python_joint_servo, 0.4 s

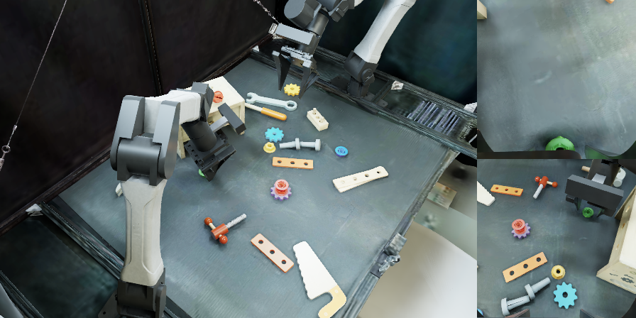R joints -14 66 54 -35 -20 -20, 85 -177 157, -4 72 -70, 100 5 -1, 58. L joints 13 118 85 -45 15 47, 170 93 17, -13 -30 -95, -93 38 1, 59. Camera -329 597 833, 41 -54 -74, -79 -61 0
right.servo_j([-0.244, 1.150, 0.934, -0.618, -0.350, -0.353])
right.gripper.move(0.058)
left.servo_j([0.223, 2.063, 1.488, -0.781, 0.253, 0.816])
left.gripper.move(0.059)

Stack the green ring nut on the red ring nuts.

left.servo_j([0.223, 2.063, 1.488, -0.781, 0.253, 0.811])
left.gripper.move(0.018)
